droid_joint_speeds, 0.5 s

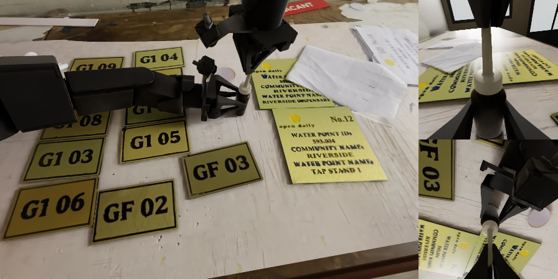R joints -106 23 110 -94 -86 44 67, 521 -58 144, 3 2 -100, 92 39 4, 5. L joints 64 -29 -94 83 53 -28 18, 528 -54 49, 0 -99 -10, -100 0 -8, 36. Torso joints 20. Base. Camera 219 25 386, 50 -1 -86, -1 -100 1

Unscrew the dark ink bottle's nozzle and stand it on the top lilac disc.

[0.01, 0.00, 0.01, 0.00, 0.00, 0.02, -0.01, 1.00, 0.00, 0.01, 0.00, 0.00, 0.00, 0.00, 0.00, 0.80, 0.000, 0.000, 0.000, 0.000]
